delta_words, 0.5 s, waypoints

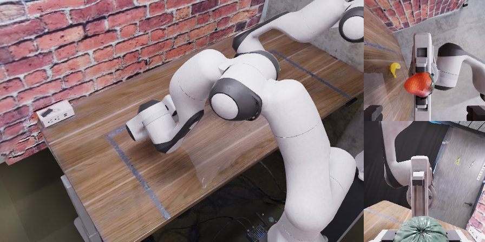R 105 848 971, -79 2 -61, -58 -33 74, 42. L 51 846 916, 80 0 61, 21 -94 -27, 78. Camera 1046, 0 73 69, 100 0 0

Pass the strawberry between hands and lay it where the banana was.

R right 6 down 2 near 9 cw 1 tipleft 1 close 30 L up 1 tipaway 0
